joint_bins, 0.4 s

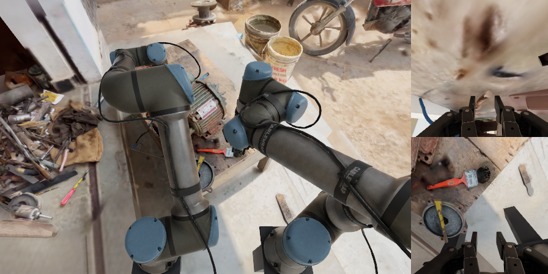R joints -51 -79 -123 -77 104 54, 309 -61 176, -25 7 -97, -27 -96 0, 34. L joints -76 -141 -64 -110 88 -3, 584 220 19, -66 -21 -72, 31 -95 -1, 34. Camera -112 49 933, 53 1 -85, 1 -100 -1

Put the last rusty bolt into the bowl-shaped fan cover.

128 128 128 128 128 128 100 128 128 127 129 128 128 76
